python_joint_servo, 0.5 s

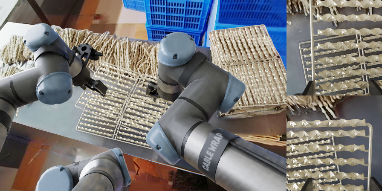R joints -29 -90 -117 -58 91 72, 337 43 147, 1 7 -100, -20 -98 -7, 88. L joints -58 -67 -134 -68 84 43, 342 327 148, 5 -8 -100, -20 -98 7, 88. Camera 73 0 757, 41 20 -89, 22 -97 -11
right.servo_j([-0.498, -1.572, -2.050, -1.020, 1.594, 1.262])
right.gripper.move(0.088)
left.servo_j([-1.018, -1.176, -2.340, -1.193, 1.474, 0.745])
left.gripper.move(0.088)

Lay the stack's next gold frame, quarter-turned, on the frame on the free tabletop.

right.servo_j([-0.467, -1.636, -2.042, -0.957, 1.600, 1.230])
right.gripper.move(0.087)
left.servo_j([-0.914, -1.138, -2.420, -1.160, 1.466, 0.789])
